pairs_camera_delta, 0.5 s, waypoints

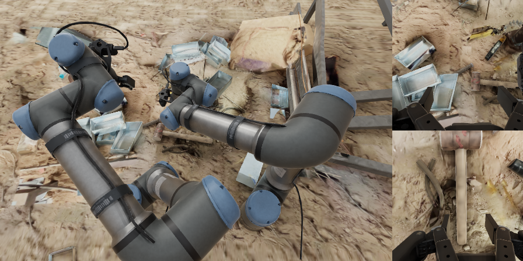R -62 -51 995, -1 54 84, 17 -83 53, 52. L -291 -165 776, 3 7 100, 100 5 -4, 88. Camera 977, 1 -54 -84

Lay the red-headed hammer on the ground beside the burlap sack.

R: position x=-75 y=+37 z=+76 rotation rx=+0.3 ry=-0.1 rz=+0.2 grip=+1
